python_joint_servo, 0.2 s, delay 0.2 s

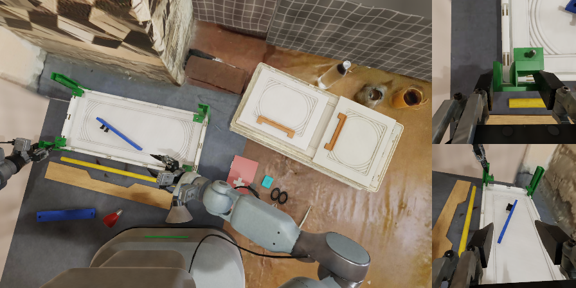R joints -47 38 -42 110 13 1 -2, 313 51 269, 38 83 -41, 92 -28 29, 53. L joints 42 -12 40 -76 -75 8 9, 392 530 131, 49 -10 -87, -21 -98 -1, 45. Camera 303 -199 1137, 9 2 -100, 0 -100 -2
right.servo_j([-0.818, 0.668, -0.733, 1.913, 0.224, 0.024, -0.038])
right.gripper.move(0.053)
left.servo_j([0.739, -0.215, 0.705, -1.333, -1.301, 0.134, 0.166])
left.gripper.move(0.045)

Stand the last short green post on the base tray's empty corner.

right.gripper.move(0.054)
left.servo_j([0.734, -0.257, 0.708, -1.281, -1.288, 0.127, 0.181])
left.gripper.move(0.000)
